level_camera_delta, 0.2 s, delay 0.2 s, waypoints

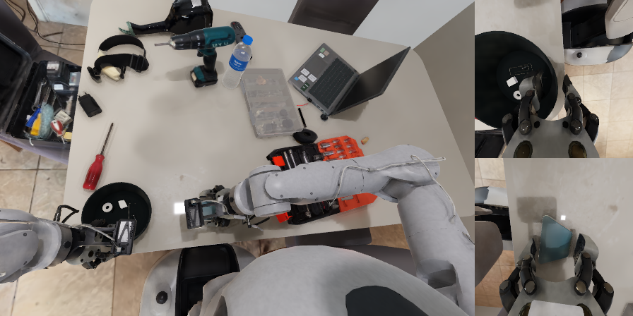R 98 680 78, -41 91 -8, -19 0 98, 77. L -124 660 -13, 52 85 0, 1 0 -100, 35. Camera 705, 25 91 33, 96 -27 0

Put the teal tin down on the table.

R499498498499499501503 L500501500500500499510
